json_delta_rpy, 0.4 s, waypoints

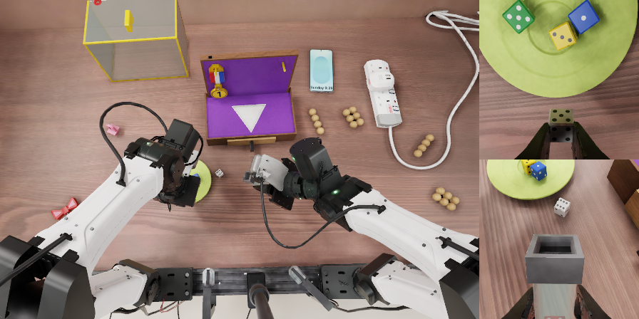R 228 -14 76, 23 66 -72, 94 -34 -1, 22. L 199 178 71, -6 4 -100, -23 -97 -2, 15. Camera 63 33 785, 30 0 -95, -1 -100 -1

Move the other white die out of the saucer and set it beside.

{"right": {"position": {"x": -0.3, "y": -0.2, "z": 0.1}, "rotation": {"roll": -0.3, "pitch": 0.3, "yaw": -0.4}, "grip": 0.12}, "left": {"position": {"x": -32.7, "y": 1.4, "z": -15.0}, "rotation": {"roll": -1.7, "pitch": -1.7, "yaw": 0.1}, "grip": 0.11}}
